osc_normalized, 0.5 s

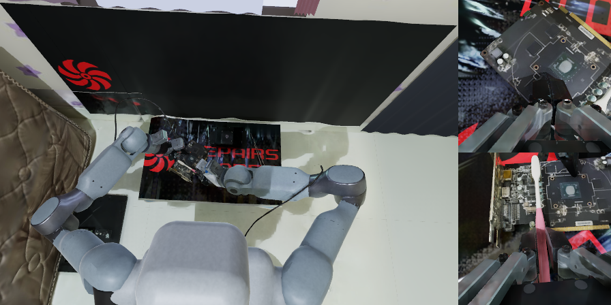R 412 100 25, 30 57 -77, 88 -47 0, 11. L 499 154 14, 16 -56 -82, -96 -28 0, 0. Camera 54 -39 1216, 36 1 -93, 5 -100 1

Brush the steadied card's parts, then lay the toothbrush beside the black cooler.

[-0.122, -0.230, 0.008, -0.027, 0.008, -0.003, 1.00, 0.000, 0.000, 0.000, 0.000, 0.000, 0.000, 1.00]
